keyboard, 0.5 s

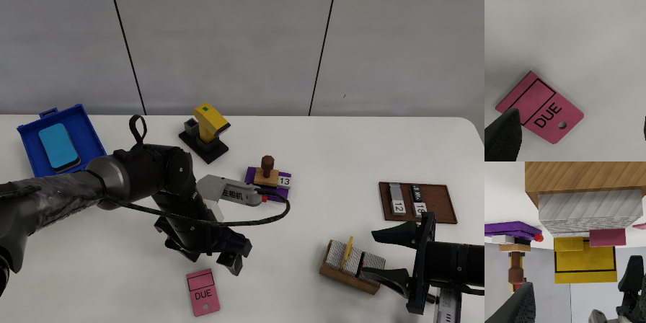R 217 600 255, -80 51 33, -39 -1 -92, 61. L -44 610 252, 26 95 -16, 87 -30 -40, 74. Camera 688, 0 80 59, 100 0 0

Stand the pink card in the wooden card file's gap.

L> a12 f14 s19 q18 j9
